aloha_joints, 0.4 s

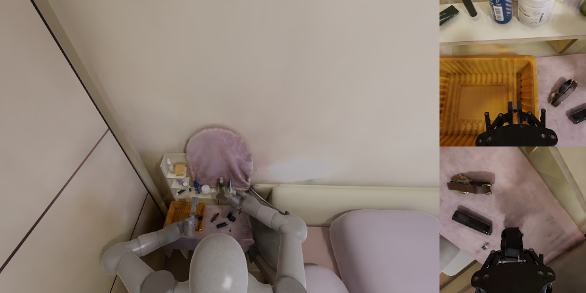R joints 76 16 -99 -67 88 67 -5, 478 -39 66, 7 8 -99, 78 -63 0, 20. L joints -57 53 89 -110 -107 13 59, 461 198 94, 60 2 -80, 1 -100 -2, 7. Camera -48 -10 1288, 70 5 -71, 4 -100 -3
[-1.002, 0.922, 1.556, -1.920, -1.872, 0.218, 1.033, 0.10, 1.329, 0.280, -1.719, -1.172, 1.535, 1.167, -0.093, 0.28]

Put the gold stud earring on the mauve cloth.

[-0.885, 0.711, 1.579, -2.038, -1.715, 0.037, 1.316, 0.00, 1.360, 0.225, -1.843, -1.104, 1.621, 1.079, -0.077, 0.00]
